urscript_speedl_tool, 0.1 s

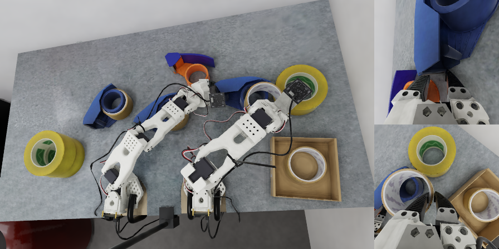R 111 590 167, 35 88 32, 63 3 -77, 7. L -50 679 284, 51 67 54, 6 60 -80, 26. Camera 700, -19 95 25, 98 19 0

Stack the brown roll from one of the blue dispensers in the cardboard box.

speedl(in_tool([0.010, 0.236, -0.030, -0.42, 0.14, 0.75]), a=5) # right
rq_move(255) # right
speedl(in_tool([0.000, 0.000, -0.022, -0.19, -0.12, 0.02]), a=5) # left
rq_move(192) # left
